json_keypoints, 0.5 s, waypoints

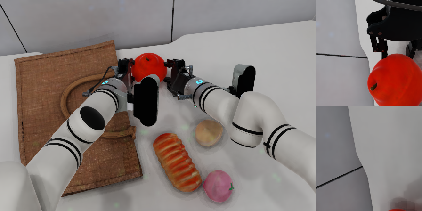R 572 -32 41, 75 29 -60, -65 12 -75, 35. L 583 60 55, 72 -30 -63, -63 11 -77, 35. Camera 116 71 782, 44 -8 -89, -17 -99 0
{"right": {"points": [482.5, -66.9, 112.6, 589.9, -34.9, 61.7, 554.6, -28.5, 20.5]}, "left": {"points": [496.4, 95.7, 130.3, 565.2, 63.1, 33.6, 599.8, 57.1, 75.8]}}

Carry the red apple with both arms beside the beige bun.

{"right": {"points": [481.0, -57.8, 115.7, 588.4, -22.8, 66.8, 553.7, -16.7, 25.3]}, "left": {"points": [492.0, 86.8, 129.3, 559.4, 51.5, 32.7, 593.8, 45.6, 73.9]}}
